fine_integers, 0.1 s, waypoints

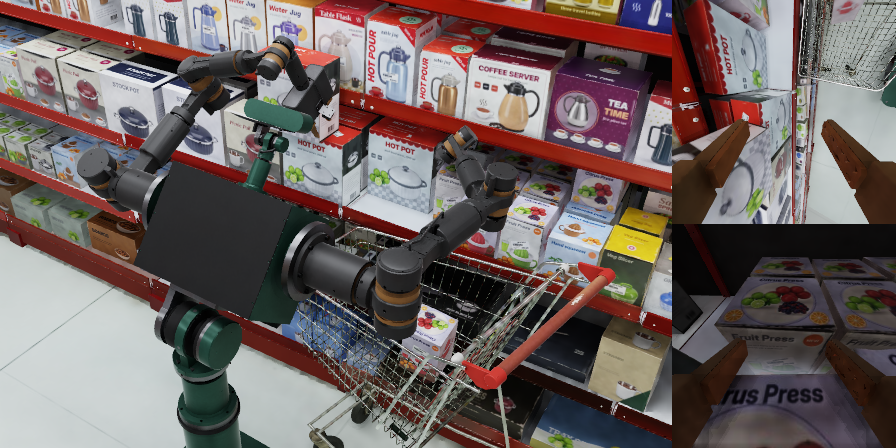R 958 -193 182, 88 7 -47, 7 -100 -1, 55. L 602 92 357, 44 -7 -89, -90 -1 -44, 51. Base. Head 0 30. Camera -825 -908 1237, 69 46 -56, 56 -83 0
95789,-19327,18158,-26515,-904,-15962,5511,60157,9157,35668,-19850,20002,-5356,5105,0,0,0,-2,5213

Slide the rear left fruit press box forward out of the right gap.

94200,-19070,18620,-26618,-641,-16072,5496,60126,9178,35749,-19854,19933,-5241,5038,-1,0,-6,2,5240
